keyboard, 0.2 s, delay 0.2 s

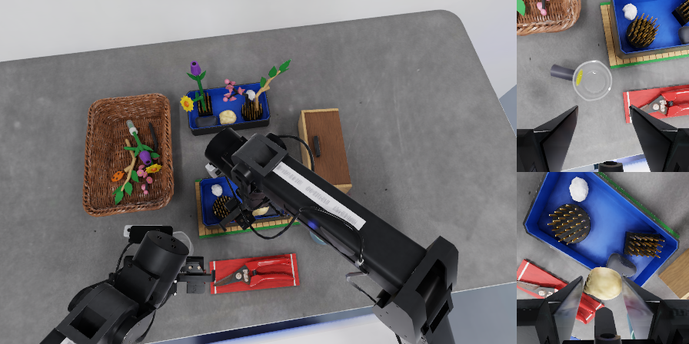R 1 650 175, 0 100 1, 74 -1 67, 43. L -151 633 58, 5 94 34, 100 -5 -2, 63. Camera 743, 0 93 36, 100 0 0

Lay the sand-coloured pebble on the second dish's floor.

R> a4 f11 w3 q1 x43 L> x1
